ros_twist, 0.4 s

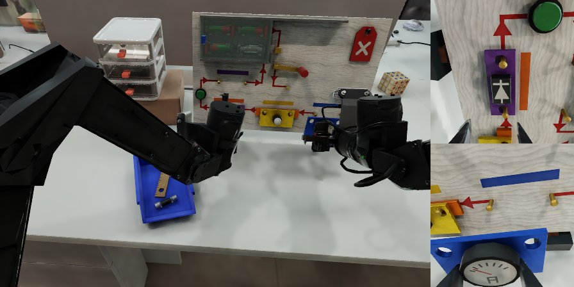R 452 -200 99, 88 10 -47, 7 -99 -8, 44. L 476 25 99, 95 -9 -30, 29 -4 96, 36. Camera -30 33 483, 74 3 -67, 5 -100 1

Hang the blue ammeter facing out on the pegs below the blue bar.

right_twist: {linear: {x: 0.040, y: -0.029, z: -0.014}, angular: {x: -0.13, y: 0.03, z: -0.14}}
right_gripper: {position: 0.033}
left_twist: {linear: {x: 0.045, y: -0.008, z: -0.015}, angular: {x: 0.01, y: -0.04, z: 0.05}}
left_gripper: {position: 0.036}
